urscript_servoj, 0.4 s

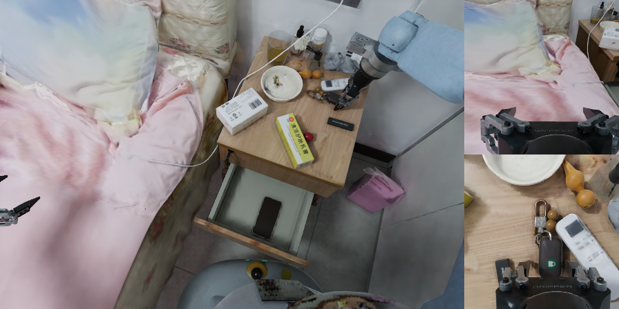R joints -123 -73 48 58 89 -24 -51, 634 -239 13, 6 13 -99, 89 -46 -1, 56. L joints 122 -38 -109 -93 -40 24 74, 299 572 138, 70 -40 -59, -48 -88 2, 104. Camera 122 79 807, 38 1 -93, 3 -100 0
servoj([-2.1519, -1.2705, 0.8439, 1.0136, 1.5461, -0.4124, -0.8959]) # right
rq_move(116) # right
servoj([2.1225, -0.6660, -1.9012, -1.6211, -0.7023, 0.4263, 1.2882]) # left
rq_move(0) # left

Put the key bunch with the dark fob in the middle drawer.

servoj([-2.1490, -1.2829, 0.8278, 1.0113, 1.5589, -0.4139, -0.8915]) # right
rq_move(251) # right
